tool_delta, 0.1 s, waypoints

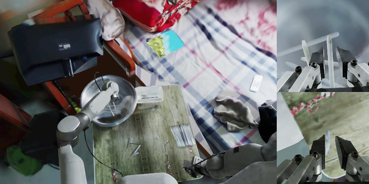R 280 1251 117, -22 97 6, 30 1 95, 19. L -178 1307 569, -6 99 16, 94 0 33, 18. Camera 1336, 0 90 44, 100 0 0

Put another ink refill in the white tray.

R500500500500500500501 L500502499500500501502
